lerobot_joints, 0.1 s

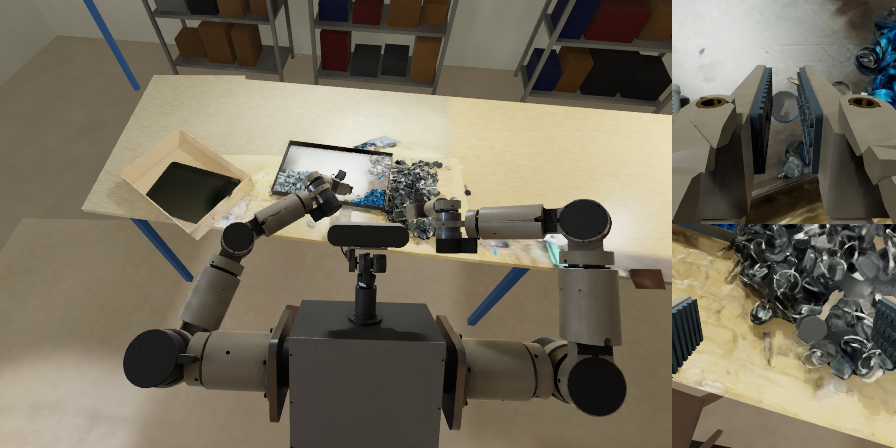R joints 73 90 145 89 85 -50 -97, 481 -156 126, 52 9 -85, 18 -98 0, 75. L joints -59 108 20 -36 -99 51 -30, 640 50 56, 55 -30 -78, -47 -88 1, 12. Camera -166 37 1035, 55 4 -83, 4 -100 -2
{"right_j1.pos": 73.3, "right_j2.pos": 89.6, "right_j3.pos": 145.2, "right_j4.pos": 89.4, "right_j5.pos": 85.3, "right_j6.pos": -49.8, "right_j7.pos": -96.8, "right_grip.pos": 99, "left_j1.pos": -59.3, "left_j2.pos": 107.9, "left_j3.pos": 19.8, "left_j4.pos": -35.7, "left_j5.pos": -98.8, "left_j6.pos": 51.4, "left_j7.pos": -29.6, "left_grip.pos": 16}

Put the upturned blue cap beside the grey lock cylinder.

{"right_j1.pos": 73.3, "right_j2.pos": 89.6, "right_j3.pos": 145.2, "right_j4.pos": 89.4, "right_j5.pos": 85.3, "right_j6.pos": -49.8, "right_j7.pos": -96.8, "right_grip.pos": 99, "left_j1.pos": -59.6, "left_j2.pos": 107.7, "left_j3.pos": 19.8, "left_j4.pos": -36.2, "left_j5.pos": -98.6, "left_j6.pos": 51.4, "left_j7.pos": -30.0, "left_grip.pos": 8}
